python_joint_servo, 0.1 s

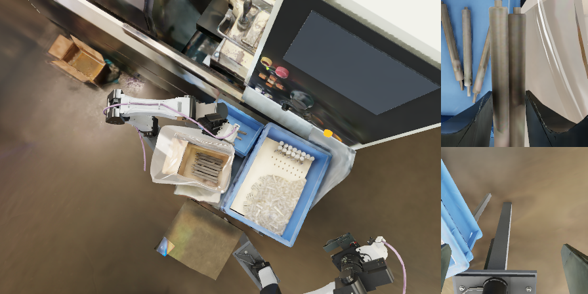R joints -12 86 110 -87 -6 -10, 278 -447 305, 46 1 -89, 0 -100 -2, 87. L joints -39 78 68 -46 20 22, 223 160 179, 20 -60 -78, -93 -37 5, 25. Camera 96 -7 1299, 9 11 -99, 78 -62 0
right.servo_j([-0.209, 1.505, 1.928, -1.523, -0.109, -0.177])
right.gripper.move(0.087)
left.servo_j([-0.689, 1.356, 1.188, -0.799, 0.342, 0.381])
left.gripper.move(0.025)

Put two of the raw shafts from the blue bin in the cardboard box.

left.servo_j([-0.690, 1.316, 1.227, -0.796, 0.374, 0.412])
left.gripper.move(0.000)
